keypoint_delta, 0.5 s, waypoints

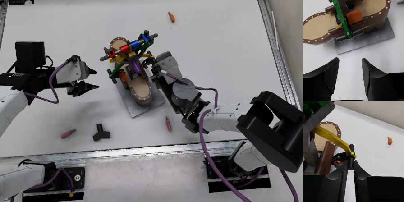R 3 664 370, -46 2 89, 88 -14 46, 11. L -189 657 307, 85 45 27, 20 21 -96, 44. Camera 804, -1 94 33, 100 1 0

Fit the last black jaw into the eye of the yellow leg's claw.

R505504501509492504490507494 L500500501500497503502500495
